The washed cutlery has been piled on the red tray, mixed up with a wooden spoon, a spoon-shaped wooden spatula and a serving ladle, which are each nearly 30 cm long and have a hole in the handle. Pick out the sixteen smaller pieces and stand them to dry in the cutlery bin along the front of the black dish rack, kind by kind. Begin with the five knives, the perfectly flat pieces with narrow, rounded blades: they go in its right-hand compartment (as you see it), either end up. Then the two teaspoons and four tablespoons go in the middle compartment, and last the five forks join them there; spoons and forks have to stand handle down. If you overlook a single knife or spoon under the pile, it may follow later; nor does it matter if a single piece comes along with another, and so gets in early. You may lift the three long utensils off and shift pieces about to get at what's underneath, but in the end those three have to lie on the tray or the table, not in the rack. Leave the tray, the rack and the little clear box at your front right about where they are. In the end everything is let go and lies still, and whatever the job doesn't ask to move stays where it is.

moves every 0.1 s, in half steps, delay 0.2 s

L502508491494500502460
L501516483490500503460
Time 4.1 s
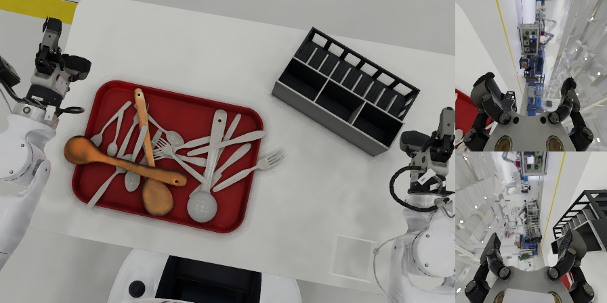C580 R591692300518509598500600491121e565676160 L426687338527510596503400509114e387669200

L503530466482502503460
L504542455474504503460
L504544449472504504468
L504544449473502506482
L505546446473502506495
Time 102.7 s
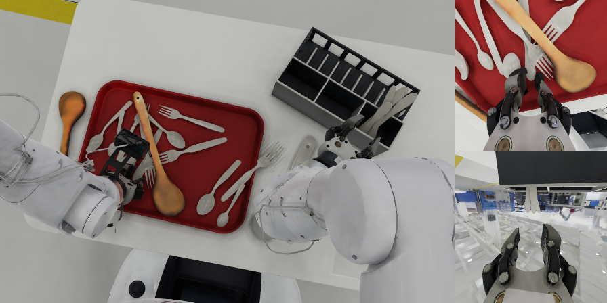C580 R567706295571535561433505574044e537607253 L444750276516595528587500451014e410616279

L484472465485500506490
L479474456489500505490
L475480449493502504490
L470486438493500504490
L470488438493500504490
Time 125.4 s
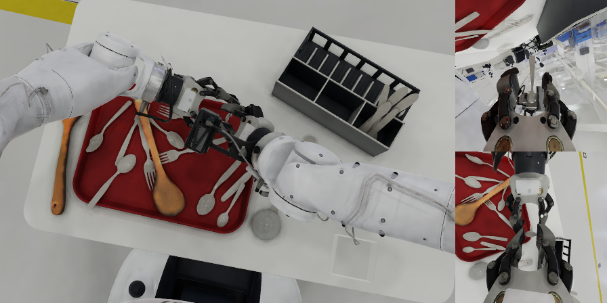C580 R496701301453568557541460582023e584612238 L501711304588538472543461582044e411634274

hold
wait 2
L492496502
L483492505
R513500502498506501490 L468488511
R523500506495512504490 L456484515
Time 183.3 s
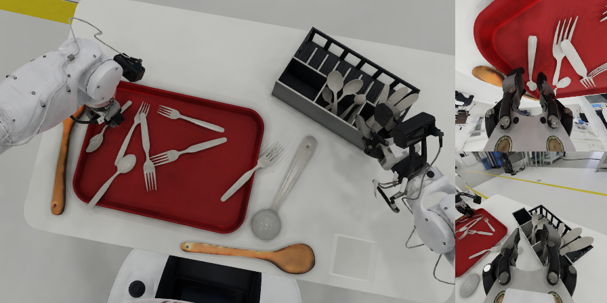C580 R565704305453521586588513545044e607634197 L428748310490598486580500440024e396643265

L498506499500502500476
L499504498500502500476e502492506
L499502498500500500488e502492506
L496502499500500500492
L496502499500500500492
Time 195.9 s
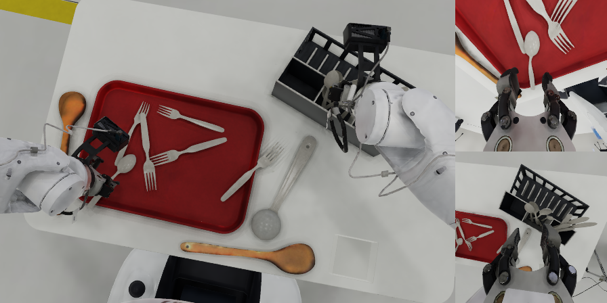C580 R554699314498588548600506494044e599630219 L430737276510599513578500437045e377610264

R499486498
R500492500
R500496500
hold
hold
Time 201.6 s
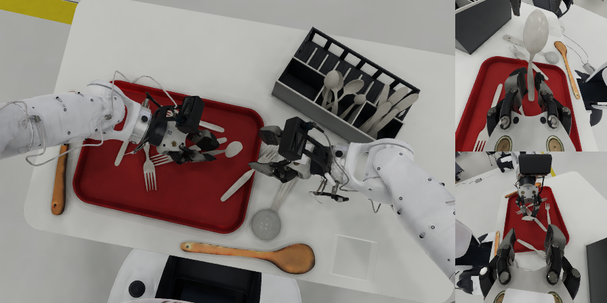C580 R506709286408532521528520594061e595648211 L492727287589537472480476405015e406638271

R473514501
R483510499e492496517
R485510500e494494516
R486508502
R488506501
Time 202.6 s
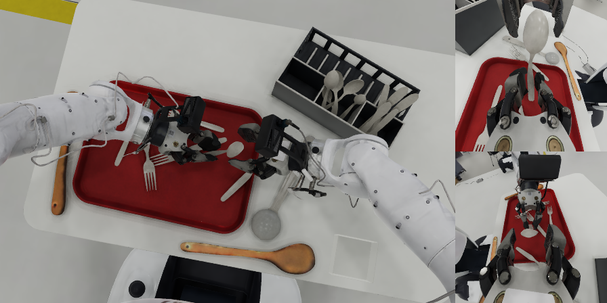C580 R498712288407532520528520594061e590650216 L493728287589537472480476405015e408638272

R495508497498500501460e496494509
R497506497498500501460e498494509
R499504498500500500460
R500502500500500500464
R500502500500500500464
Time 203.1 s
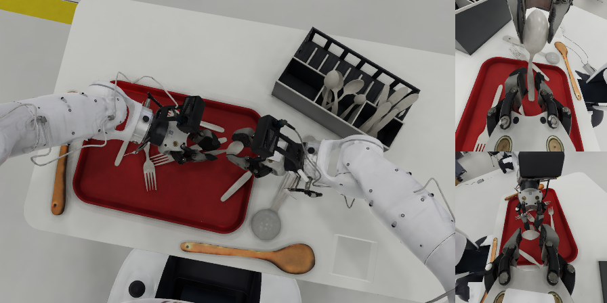C580 R497713288407532520528521594036e590649217 L492728287589537472480476405015e408638272

R500502500500500500464
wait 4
L502498499500502500531
L500498500500502500531
L500500500501500502525
L496502501501500502507
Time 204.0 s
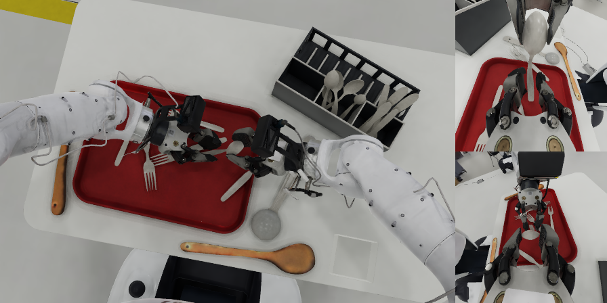C580 R497713288407532520528521594036e590649217 L493727287589537471479476405038e408638272

hold
hold
hold
hold
hold
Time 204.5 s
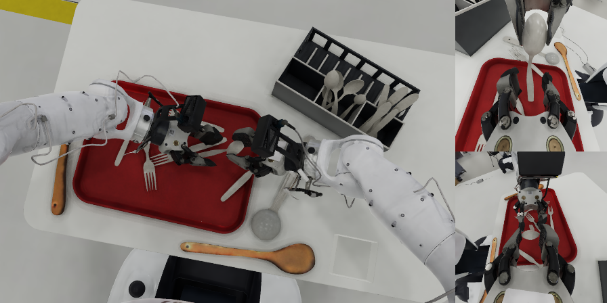C580 R497713288407532520528521594036e590649217 L493728287588537472480476405044e407637272

L490498503
L483494505
R510496505497504497490 L470486511
R520492511494508493490 L460482514
R542482523492516488490 L464484512
R555474532489520482490 L476488509
R560468537486522481490 L484496511503502503500
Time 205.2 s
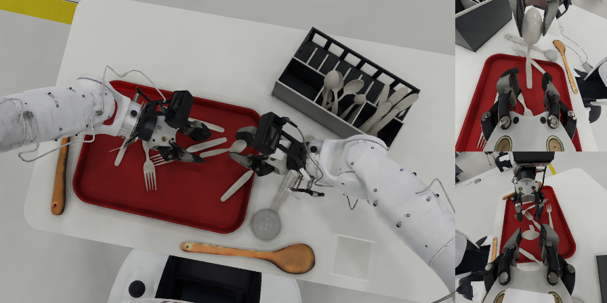C580 R503712290412540525537524590036e593646216 L484725290588538472480476405044e404635272

R561466539486524481490 L487506518507502509500
R561466539488524481490 L479516535511504518500
R561466539489524482490 L472522548513506523500
R560466537489524482490 L472522556516508527500
R562466536486524481490 L472524554517508529500
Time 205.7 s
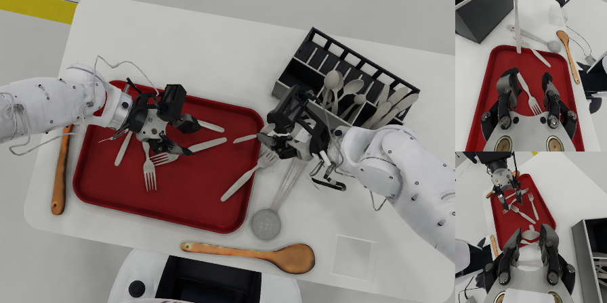C580 R517707298425556536557527577036e599638213 L479728296582549472479479404044e404632274

R560464537486522481490 L476520546517508529500
R559464539488522481490 L480516539516508527500e527470515
R561466539488524481490 L488510531516508527500e527466515
R561466539489524482490 L486510525517510529500
R559466539489524482490 L491506519516510527500
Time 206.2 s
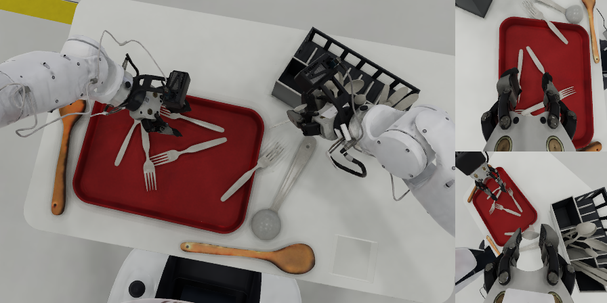C580 R532701306446574540577524559036e601631214 L472734307564573476477488403044e409626276

R561466539486524481490 L495506518516508527500
R559466539486524481490 L496504516514508527500
R562466541488524481490 L498502513513510525500
R559474539489524482490 L499502511515510525500
R561480539487524483490 L499504511516508527500
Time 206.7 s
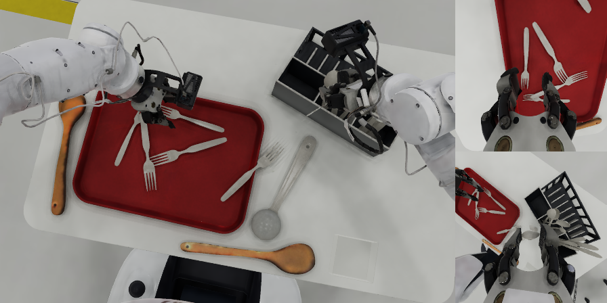C580 R549694316471588539592515535036e599626220 L468736312539591484471495404044e415619279

R547504526489518484490 L500504508514508527500
R534520517493514490490e483510520 L500502508513508525500
R514550498494506495490e489526505 L502502506511508518500
R502566491 L501502502508506512500
R496572487 L500500500504502507500
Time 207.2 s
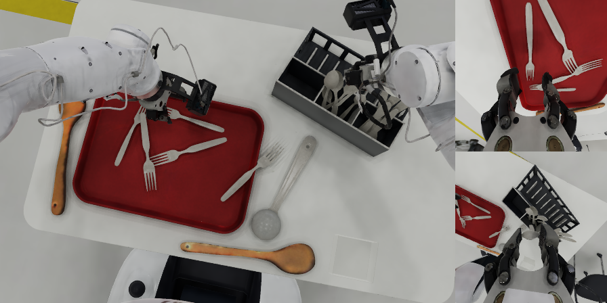C580 R558697320484592535597508523036e596625225 L467737315519598493466500406044e421615280

R500570485 L506498498
R501560487 L506500498
R499550488 L504500499
R500532492
R501522496
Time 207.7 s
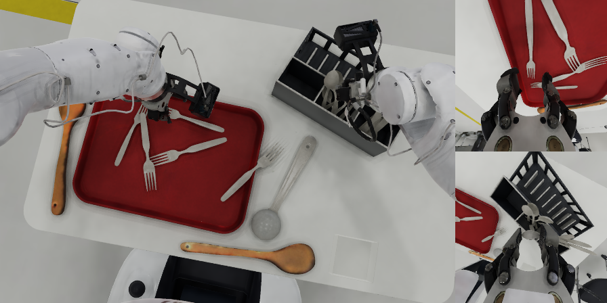C580 R557712317484592535597508523036e594631225 L466737315516599495466500406044e423614280

R502510499500502500514
R502504499500500500510
R500500500500500500508
hold
hold
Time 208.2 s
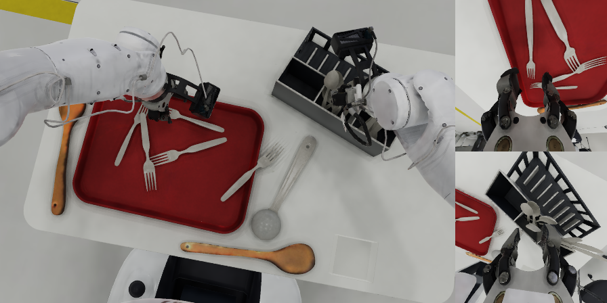C580 R557715317484592535597508523045e594632225 L467737315516599495466500406044e423614280

hold
hold
hold
R501494498
R503486495
R506464492
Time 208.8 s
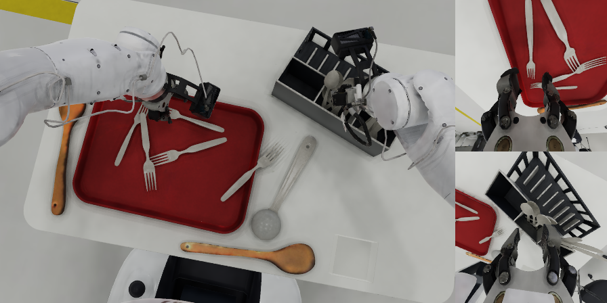C580 R557715316484592535597508523045e594632224 L467737315516599494466500406044e423614280

R507446490
R505458496
R505464496
R504464493
R505460496
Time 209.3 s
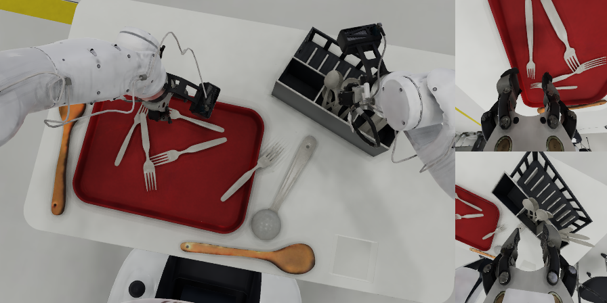C580 R558707314484593534597508523045e597629222 L467737315516599494466500406044e423614280

R503466497
R503474497
R501482498
R502484499
R501484498
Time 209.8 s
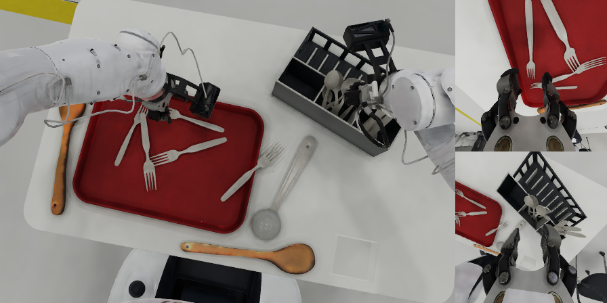C580 R559700313484592535597508523045e599626220 L467737315516599494466500406044e423614280

R502480499e504504493
R501482498
R501486498
R501494498
R502496501
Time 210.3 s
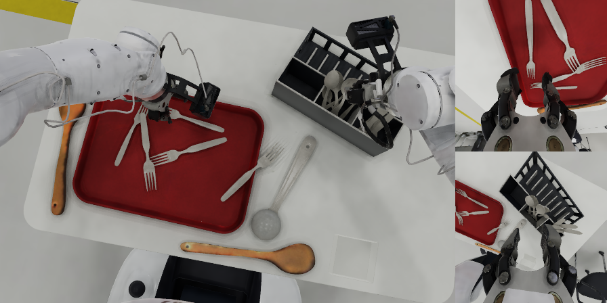C580 R559697312484592535597508523045e600626219 L467737315516599494466500406044e423614280

R501496502
R501496502
R501496502
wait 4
R507500490 L500510500500500500494
R514500477 L500518500500500500494
R526500459 L499538498498500501495
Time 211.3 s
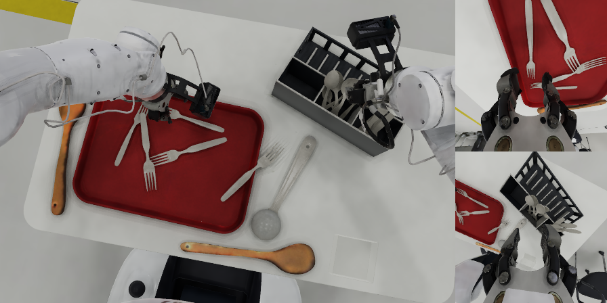C580 R559696312484592535597508523045e601626217 L467737315517598495466501406043e423615280

R532500445 L498550499
R538500437 L497552497
R538502435 L497546497
R536502436 L497532497
R536502436 L495524497
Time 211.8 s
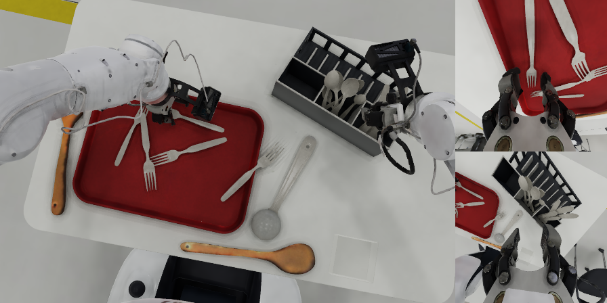C580 R569696298484592535597508523045e607624205 L467748315517598494466500406038e426623278

R527502451 L498514499
R519502465 L498508499
R507502481 L498504499500502500462
R502504491 L497502497500502500462
R497504497 L497502497501500502475
